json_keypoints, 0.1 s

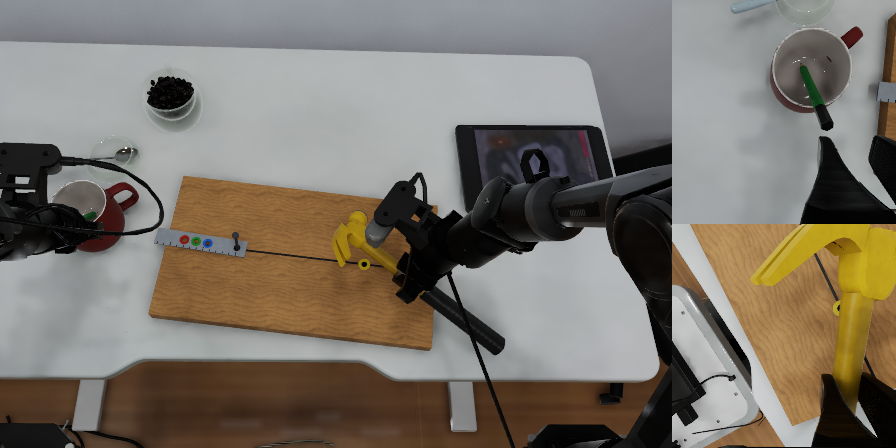R 266 -137 98, 1 29 -96, 83 -54 -15, 22. L 299 312 150, 36 0 -93, -2 -100 -1, 29. Camera -10 -8 844, 42 -4 -91, -1 -100 4
{"right": {"points": [263.9, -172.3, 212.9, 248.2, -125.8, 101.4, 283.2, -148.8, 94.9]}, "left": {"points": [255.0, 311.7, 261.4, 298.1, 287.7, 149.4, 299.0, 336.5, 149.9]}}

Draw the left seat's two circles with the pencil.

{"right": {"points": [266.5, -198.6, 208.2, 272.5, -171.0, 91.1, 289.9, -180.8, 91.4]}, "left": {"points": [255.8, 316.2, 258.3, 310.4, 296.3, 150.6, 307.4, 344.7, 151.0]}}
